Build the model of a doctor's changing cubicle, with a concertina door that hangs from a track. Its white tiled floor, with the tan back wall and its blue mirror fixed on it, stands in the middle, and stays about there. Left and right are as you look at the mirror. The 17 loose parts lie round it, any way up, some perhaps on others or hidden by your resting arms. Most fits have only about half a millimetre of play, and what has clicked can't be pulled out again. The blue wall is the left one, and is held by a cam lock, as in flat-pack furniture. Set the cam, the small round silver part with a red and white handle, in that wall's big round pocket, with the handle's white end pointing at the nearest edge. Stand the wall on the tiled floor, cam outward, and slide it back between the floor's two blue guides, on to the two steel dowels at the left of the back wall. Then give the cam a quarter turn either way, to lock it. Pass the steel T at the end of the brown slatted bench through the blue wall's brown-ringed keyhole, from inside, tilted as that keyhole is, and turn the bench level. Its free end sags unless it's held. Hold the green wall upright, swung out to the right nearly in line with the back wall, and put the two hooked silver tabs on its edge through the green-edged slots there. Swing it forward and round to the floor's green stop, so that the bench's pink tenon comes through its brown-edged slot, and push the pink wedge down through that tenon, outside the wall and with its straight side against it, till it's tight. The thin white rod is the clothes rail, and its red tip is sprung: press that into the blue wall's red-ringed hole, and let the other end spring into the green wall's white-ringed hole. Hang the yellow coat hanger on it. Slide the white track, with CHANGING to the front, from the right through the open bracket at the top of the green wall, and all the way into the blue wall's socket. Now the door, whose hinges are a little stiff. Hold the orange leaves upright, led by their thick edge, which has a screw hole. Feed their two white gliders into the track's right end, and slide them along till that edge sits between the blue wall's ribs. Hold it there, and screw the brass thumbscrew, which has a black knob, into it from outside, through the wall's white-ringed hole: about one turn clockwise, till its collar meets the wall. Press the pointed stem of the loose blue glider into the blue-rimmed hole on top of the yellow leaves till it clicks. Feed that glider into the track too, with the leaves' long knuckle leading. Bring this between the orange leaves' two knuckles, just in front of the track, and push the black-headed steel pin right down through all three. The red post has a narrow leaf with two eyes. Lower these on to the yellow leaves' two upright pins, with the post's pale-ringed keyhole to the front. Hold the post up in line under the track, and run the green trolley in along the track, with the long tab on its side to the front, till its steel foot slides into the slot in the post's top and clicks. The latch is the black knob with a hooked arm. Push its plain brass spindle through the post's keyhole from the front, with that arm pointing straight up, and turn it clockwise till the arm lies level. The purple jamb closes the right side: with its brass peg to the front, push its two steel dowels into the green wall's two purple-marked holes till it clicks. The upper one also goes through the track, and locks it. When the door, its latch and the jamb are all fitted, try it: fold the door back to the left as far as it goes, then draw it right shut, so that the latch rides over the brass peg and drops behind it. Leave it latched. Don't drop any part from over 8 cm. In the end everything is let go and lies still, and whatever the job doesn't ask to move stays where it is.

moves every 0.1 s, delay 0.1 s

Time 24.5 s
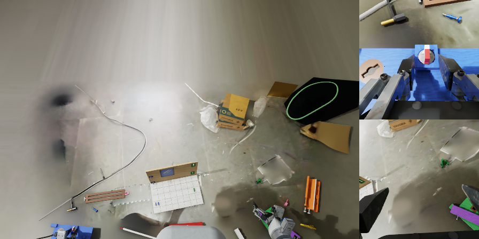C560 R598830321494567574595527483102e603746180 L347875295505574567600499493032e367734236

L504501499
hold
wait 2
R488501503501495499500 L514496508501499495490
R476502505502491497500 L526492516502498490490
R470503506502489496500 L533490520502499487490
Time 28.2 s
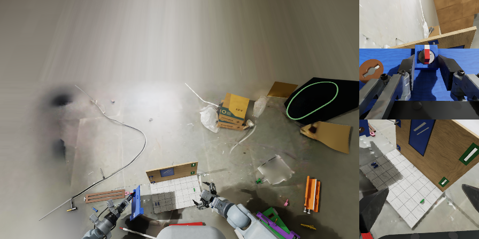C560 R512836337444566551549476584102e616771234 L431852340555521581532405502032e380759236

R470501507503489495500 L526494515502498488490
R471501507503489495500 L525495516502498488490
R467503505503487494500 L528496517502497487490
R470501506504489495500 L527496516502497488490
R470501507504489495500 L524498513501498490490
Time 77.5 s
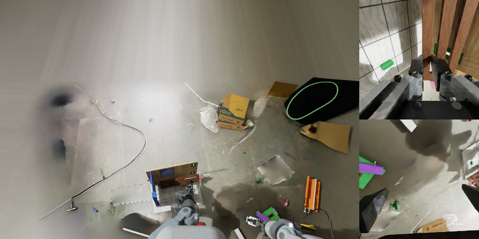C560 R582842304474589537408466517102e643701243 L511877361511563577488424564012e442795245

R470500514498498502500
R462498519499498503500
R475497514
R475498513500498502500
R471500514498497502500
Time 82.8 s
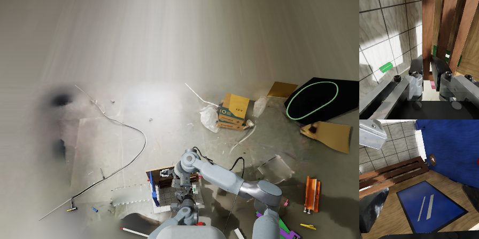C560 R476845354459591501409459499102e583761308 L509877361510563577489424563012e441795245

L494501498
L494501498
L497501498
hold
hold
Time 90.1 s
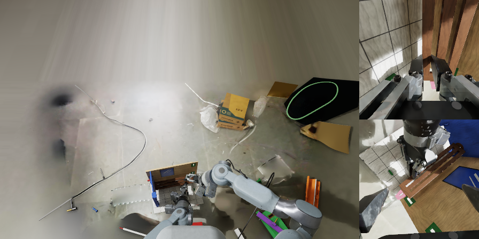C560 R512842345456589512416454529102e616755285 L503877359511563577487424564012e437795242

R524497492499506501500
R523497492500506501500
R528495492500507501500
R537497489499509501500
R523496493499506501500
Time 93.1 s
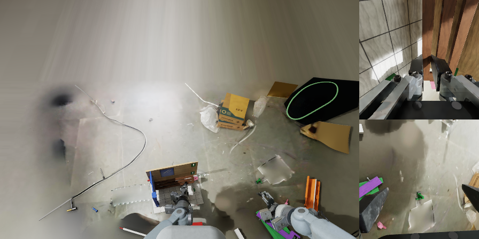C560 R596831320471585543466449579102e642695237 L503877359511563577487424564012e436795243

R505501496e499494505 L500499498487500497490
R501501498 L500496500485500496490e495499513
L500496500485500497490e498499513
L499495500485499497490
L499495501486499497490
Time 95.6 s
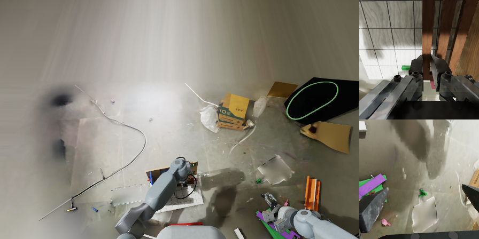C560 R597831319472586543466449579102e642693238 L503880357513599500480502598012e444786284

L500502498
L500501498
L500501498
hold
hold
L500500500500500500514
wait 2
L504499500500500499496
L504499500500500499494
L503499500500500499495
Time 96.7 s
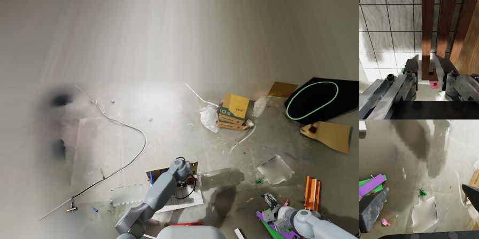C560 R597831319472586543466449579102e642693238 L502880358512599501479502598019e444786284

L503499499
L504499499
L504499499
L504499499
L504499499
L504499499
L503499500
L502499500
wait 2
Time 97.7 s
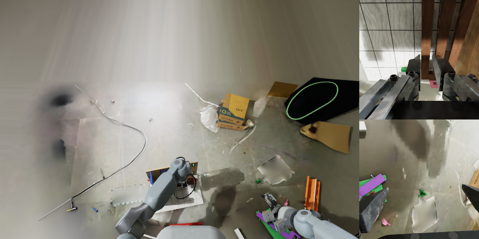C560 R597831319472586543466449579102e642693238 L502880358512599500479502598017e443786284

hold
R507510495497507500460 L500486500
R514519490494514501460 L498472499
R516525485493517501460 L496465502
R519526485493517501477 L497464503
R517526485493517501489 L493469496505506498500
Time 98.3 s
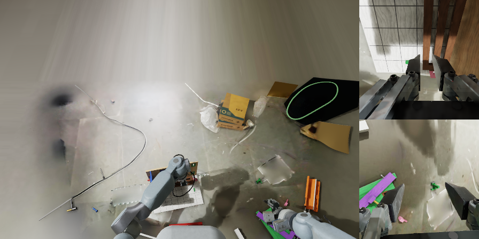C560 R603839315479589541486456589054e642696239 L500868357512599500480503598017e437785282

R519526486493517500500 L489474490509511494500
R516524487494515500500 L482476484509513495500
R516522488494514500500 L482472486508513496500
R512516491495511500500 L489475490506511496500
R512516491495510500500 L487477489506509498500
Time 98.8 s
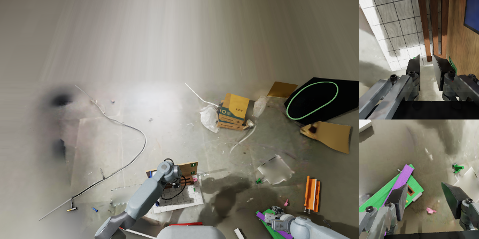C560 R611849310489593536511465593051e643702241 L492856352521597509499491600017e421785274

R513519490494512500500 L485475485507510498500
R512517491495510500500 L487477487506509498500
R513517490495512500500 L487477485505507499500e470488488
R516521488493515499500 L487475481505508499500e466485486
R510516491495509499500 L491484487504505500500
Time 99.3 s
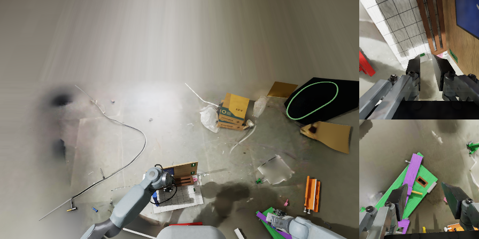C560 R617858305497596528532474591051e643707242 L484844345526596515514481597017e407781266

R510514493496508500500 L493485485504505500540
R513516491494511500500 L489480479505506500540
R513515491494510499500 L488481481504505500540e472482486
R512513493495510499500 L489481480504505500540e472480487
R513514494495511499500 L484480478505506501540
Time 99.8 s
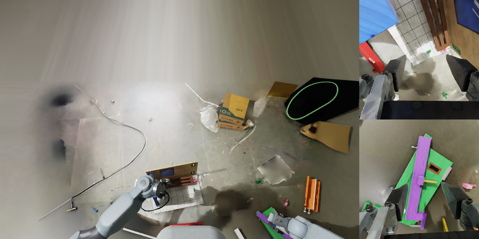C560 R622865300501598519547483587051e643713244 L478836337527594520522474594070e394773259

R512513495495510499500 L485480476504506501530
R514514493494511499500 L483482478504505502515
R516515491493513499500 L480482478504506502505
R513511494495510499500 L484487484503504502500
R507504500498504499500 L482491488503504503500
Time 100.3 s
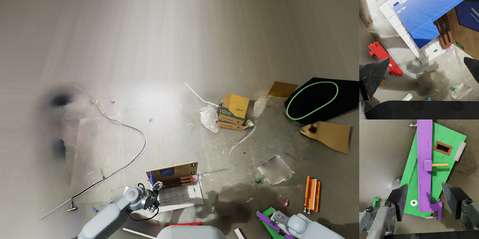C560 R628872295505600508563491577051e643718245 L469827327526594523531469590100e381761250

R502501503 L476492486503505504500e476467488
R500500503 L467494487503505506500e474460487
R500500502 L465496490502506506500
L477499493501504504500
L475501497501503505500
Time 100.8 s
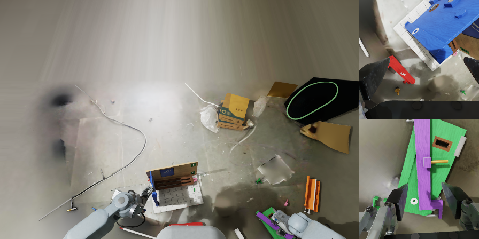C560 R628872295505600507563491577051e642719245 L454825323520594526541468585100e371745245

L470503496501504505500
L465503497501504506500
L464506496500504506500
L464507497500504506500e491469495
L460507497500504506500e492466497
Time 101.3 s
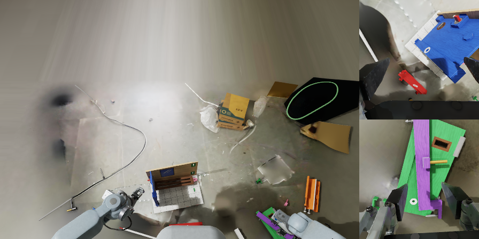C560 R629872296505600507563491577051e642719245 L439826322514596526550471581100e365729243

L473505497500502504500
L472505497500502505500
L468505496500504505500
L462506495499505506500
L471505495499503505500
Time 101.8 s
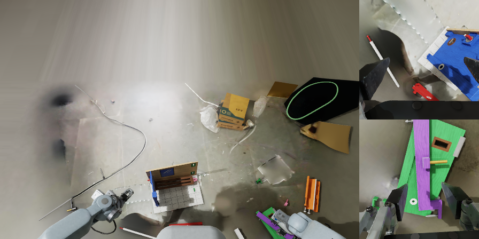C560 R629872296505600507563491577051e642719245 L424828321508596526558474577100e363713245

L477504495500502504500
L479504495500502504500
L478504496499502504500
L483504497500502503500
L486503497
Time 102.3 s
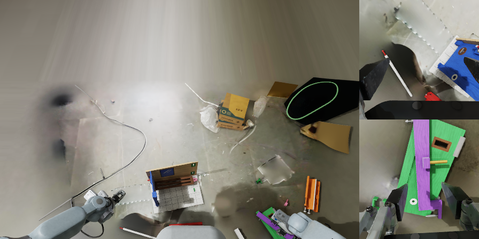C560 R629872296505600507563491577051e642719245 L414829321504596527563477574100e363700249

L489503496
L489502497499500502500e500498497
L490502498500501502500e500500496
L492501500
L491501499500501502500
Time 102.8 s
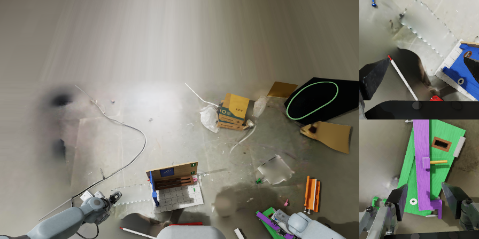C560 R629872296505600507563491577051e642719245 L410830320502596527564478573100e364697249

L493501499
L497501499
L498501499
L498501499
L498500499
L498501499
hold
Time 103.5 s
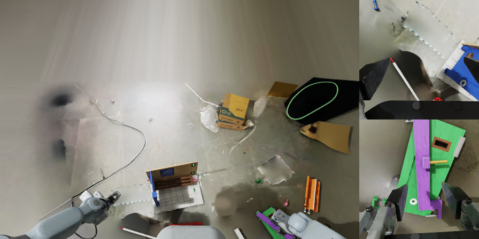C560 R629872296505600507563491577051e642720246 L409830320501596527565479573100e364696249

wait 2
R502512500499500501500
R504522501498500502500
R504517501
R506514500
R504515500499500501500
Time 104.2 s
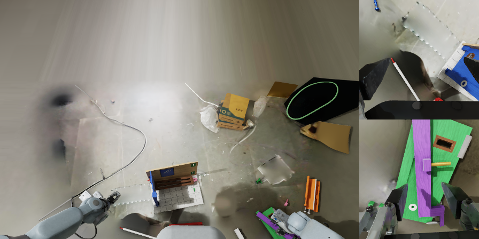C560 R630879296504600506564493577051e641725247 L408830320501596527565479573100e364696249

R502516499
R503513500
R501511499
R500509499
R501508498
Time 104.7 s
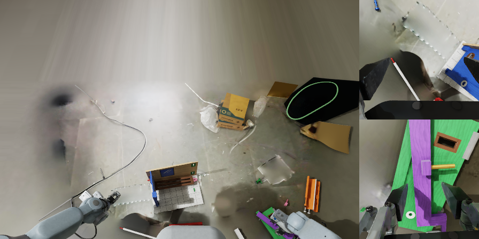C560 R630885297503600505564494577051e640730249 L408830320501596527565479573100e364696249

R501506498
R501506498
R500507498
R500506497
R500504497499500500460
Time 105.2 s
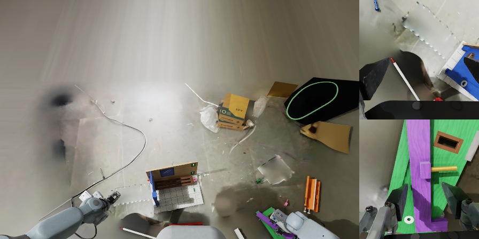C560 R630887297503600505564494577051e640732249 L408830320501596527565479573100e364696249

R500502497499500500460
R500501498499500500460
R500500498500500500474
R500500499500500500473
R500500498500500500473
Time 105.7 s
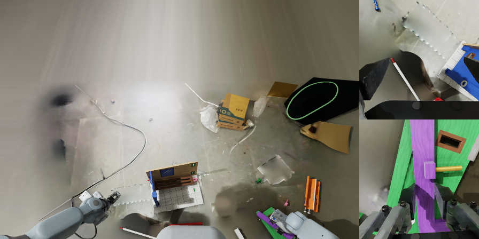C560 R631888297503600504564495577028e639733250 L408830320501596527565479573100e364696249

R500500498
R500500498
R500500498
R500500498
R499500498
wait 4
Re500493513
Re500487527
Re498485534
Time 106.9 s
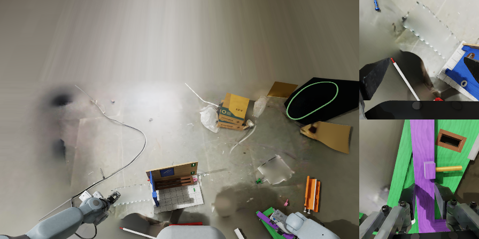C560 R631888296503600505565495576028e639731254 L408830320501596527565479573100e364696249

Re496486535
Re494487536
Re492488536
Re490490536
Re488491536
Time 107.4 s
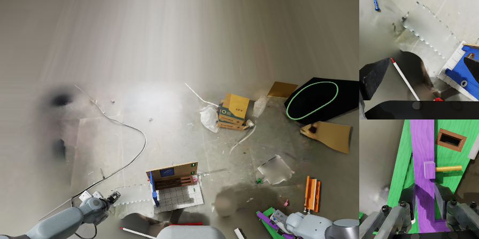C560 R631888296503600505565495576028e637724270 L408830320501596527565479573100e364696249

Re486493535
hold
hold
hold
hold
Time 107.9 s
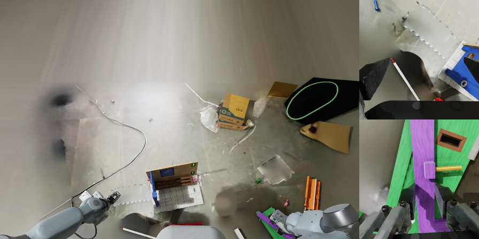C560 R631888296503600504564495577028e634721279 L408830320501596527565479573100e364696249

hold
R500487500
R500473500
R490476513501502501490
R478487526502504502490
R478494526502503502490
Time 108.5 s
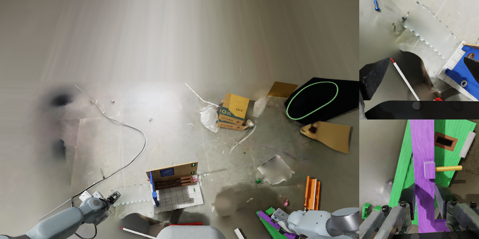C560 R628880299502600504566495575028e636717277 L408830320501596527565479573100e364696249

R479497526502503502490
R479500528502504502490
R475501532503504502490
R477501531502505501490
R477501530501505501490
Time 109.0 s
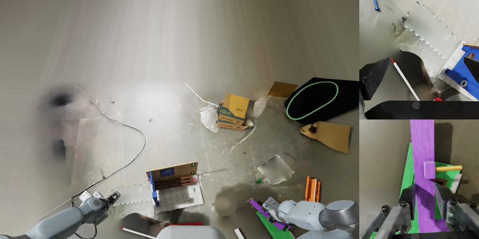C560 R616880313499600507571495570028e633718283 L408830320501596527565479573100e364696249

R480501528501504501490
R481500528501503501490
R480500528500504500490
R482500526501504500490
R481501527500503500490
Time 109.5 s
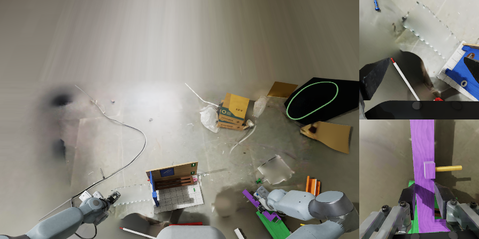C560 R606880327498600508576496565028e628721291 L408830320501596527565479573100e364696249

R481502526499504499490
R480501527500503499490
R481502525498504498490
R483504523497504497490
R482504525499503498490
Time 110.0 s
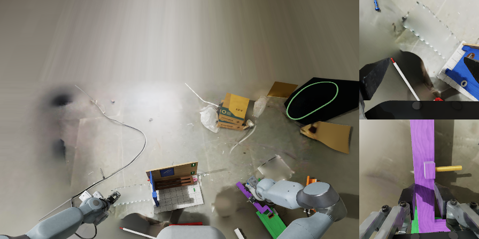C560 R596882337502600504580497560028e621725299 L408830320501596527565479573100e364696249

R491503516e482501518
R498507507e484501515
R503511504500500499490
R503513502
R502512501
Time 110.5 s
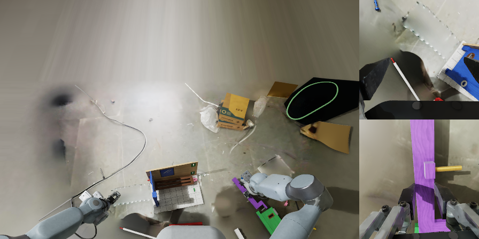C560 R594886342503600503581496559028e613727306 L408830320501596527565479573100e364696249

R501510501
R500505502e492502506
R499505502e491501507
R501505502
R502506502
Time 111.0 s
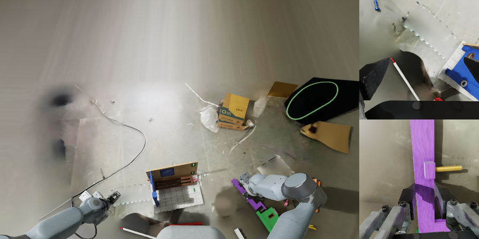C560 R594889342503600503581496558028e610730308 L408830320501596527565479573100e364696249

R501508500
R501505500
R501502501
hold
hold
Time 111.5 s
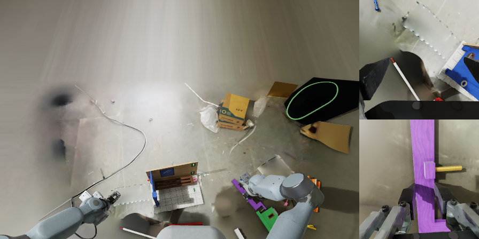C560 R594891341503600503581496558028e609731309 L408830320501596527565479573100e364696249

R500500501500501500521
R500500501500501500521
R500500501500500500518
R500500501500500500506
hold
hold
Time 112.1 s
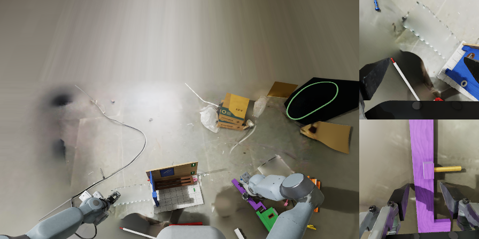C560 R594891342503600503581496558047e610729308 L408830320501596527565479573100e364696249

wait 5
R499487500
R499473499
R499465501
R498465500
R503480489501507501505e513480493
R509495479503514502505e517491486
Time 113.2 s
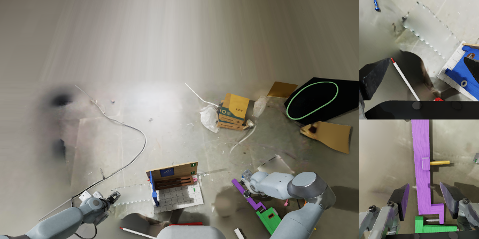C560 R594878342502600504584496554048e616722305 L408830320501596527565479573100e364696249

R516503468502517502500
R515504466502518502500
R513504467502519502500
R512503468501519502500
R514501468501519502500
